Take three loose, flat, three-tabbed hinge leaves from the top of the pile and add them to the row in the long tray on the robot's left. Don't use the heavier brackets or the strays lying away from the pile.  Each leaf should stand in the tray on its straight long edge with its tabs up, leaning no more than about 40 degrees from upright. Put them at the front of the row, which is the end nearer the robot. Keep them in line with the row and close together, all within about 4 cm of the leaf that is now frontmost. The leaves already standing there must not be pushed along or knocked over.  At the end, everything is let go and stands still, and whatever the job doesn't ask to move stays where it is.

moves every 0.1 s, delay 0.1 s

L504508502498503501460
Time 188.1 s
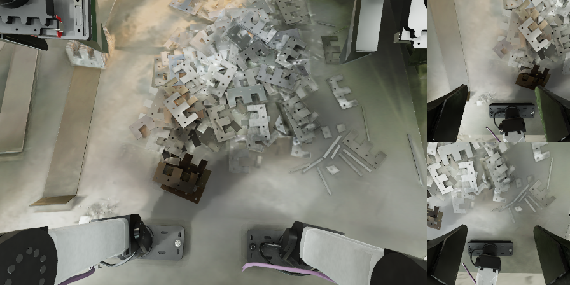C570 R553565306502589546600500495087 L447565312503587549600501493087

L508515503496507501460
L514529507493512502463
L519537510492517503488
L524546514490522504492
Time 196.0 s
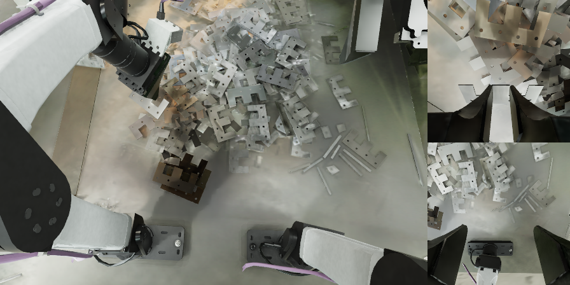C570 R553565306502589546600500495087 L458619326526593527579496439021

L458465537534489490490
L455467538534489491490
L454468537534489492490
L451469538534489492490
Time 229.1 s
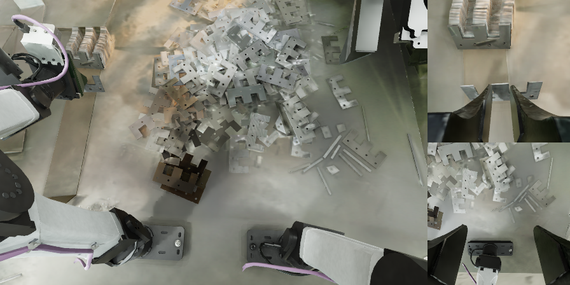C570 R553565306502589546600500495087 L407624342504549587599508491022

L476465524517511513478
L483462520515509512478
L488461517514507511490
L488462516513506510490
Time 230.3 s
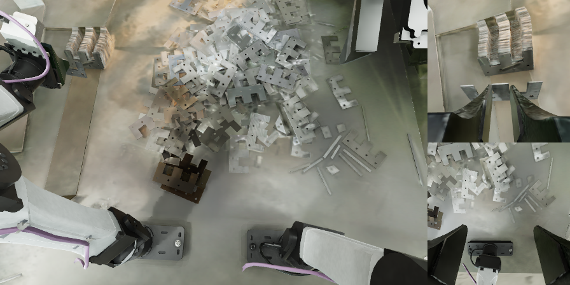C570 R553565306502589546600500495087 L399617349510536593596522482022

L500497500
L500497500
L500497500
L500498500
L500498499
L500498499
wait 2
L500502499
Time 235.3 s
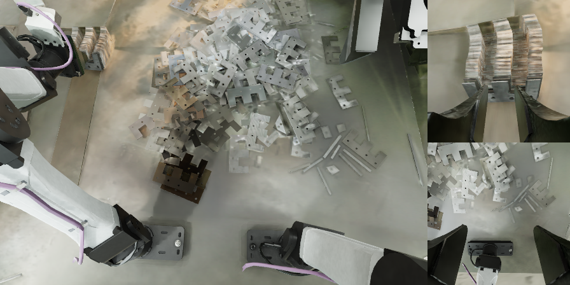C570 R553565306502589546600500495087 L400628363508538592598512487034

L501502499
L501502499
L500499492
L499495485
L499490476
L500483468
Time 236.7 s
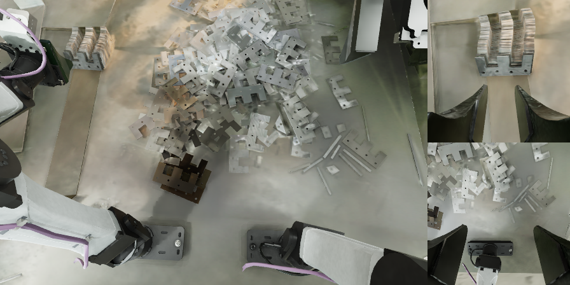C570 R553565306502589546600500495087 L399618350507538592599510489035

L505496491500503501500
L504495492500503501500
L503494493
L501495496
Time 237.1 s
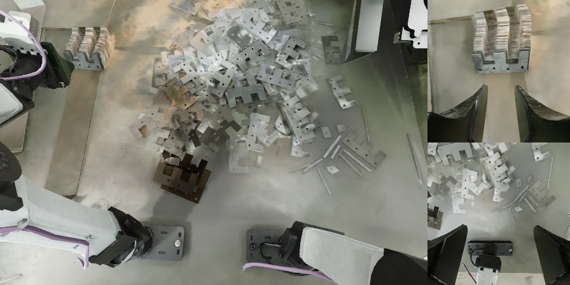C570 R553565306502589546600500495087 L400618348508539592599510487035

L501498497
hold
L500502499
hold
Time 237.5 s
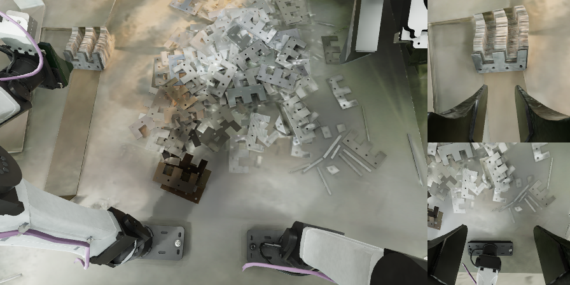C570 R553565306502589546600500495087 L400617347509538592598510486035

hold
hold
hold
hold
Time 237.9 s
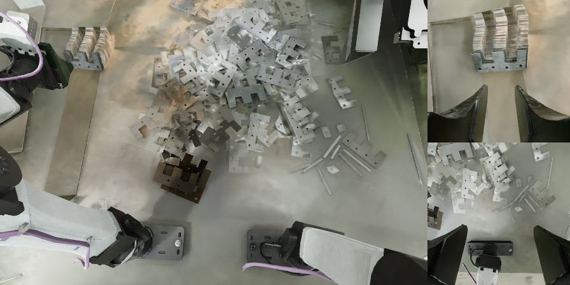C570 R553565306502589546600500495087 L400617347509539592598510486035

hold
hold
hold
hold
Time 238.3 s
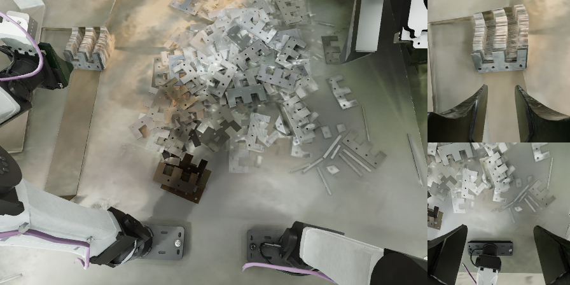C570 R553565306502589546600500495087 L400617347509539592598510486035

hold
hold
hold
hold
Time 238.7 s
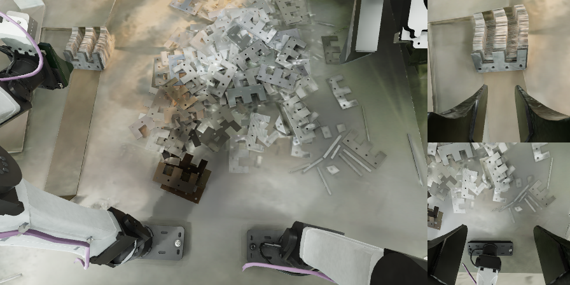C570 R553565306502589546600500495087 L400617347509539592598510486035

done
